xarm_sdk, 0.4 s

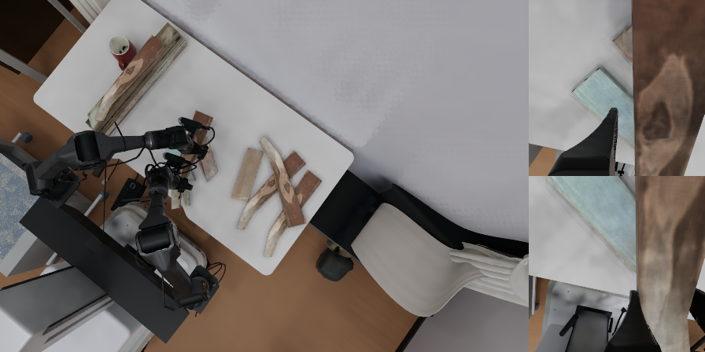R 234 -15 108, -2 -2 -100, 29 -96 1, 48. L 362 22 107, -2 0 -100, 30 -95 0, 87. Camera 356 -325 1443, 7 5 -100, 59 -81 0
right.set_servo_cartesian([233.5, -15.0, 107.8, 179.2, 1.5, 16.8])
right.set_gripper_position(410)
left.set_servo_cartesian([361.8, 21.9, 107.3, -180.0, 0.9, 17.4])
left.set_gripper_position(745)

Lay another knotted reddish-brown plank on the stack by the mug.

right.set_servo_cartesian([233.9, -15.0, 107.8, 179.2, 1.4, 16.9])
right.set_gripper_position(43)
left.set_servo_cartesian([360.7, 22.0, 105.5, -180.0, 0.7, 17.3])
left.set_gripper_position(721)
